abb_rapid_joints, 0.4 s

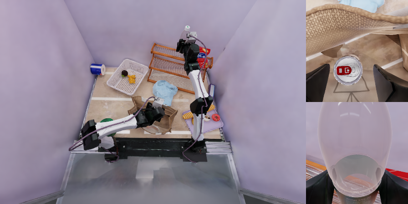R joints 11 134 144 -3 4 -1, 673 -191 393, 99 11 11, 11 -99 0, 58. L joints -68 83 66 -33 -32 -30, 214 -1 172, 71 -29 -65, -39 -92 -1, 65. Camera -108 49 967, 45 -4 -89, 0 -100 5
T_ROB_R: MoveAbsJ [11.3,134.1,143.5,-2.9,4.3,-1.4], vmax, fine, tool0;
T_ROB_R: g_MoveTo 58.2;
T_ROB_L: MoveAbsJ [-67.6,83.0,66.3,-32.6,-31.8,-30.3], vmax, fine, tool0;
T_ROB_L: g_MoveTo 64.5;

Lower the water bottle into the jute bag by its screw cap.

T_ROB_R: MoveAbsJ [12.2,131.7,148.3,-9.0,5.5,-1.4], vmax, fine, tool0;
T_ROB_R: g_MoveTo 47.4;
T_ROB_L: MoveAbsJ [-67.7,82.8,83.1,-49.9,-31.7,-30.3], vmax, fine, tool0;
T_ROB_L: g_MoveTo 64.2;
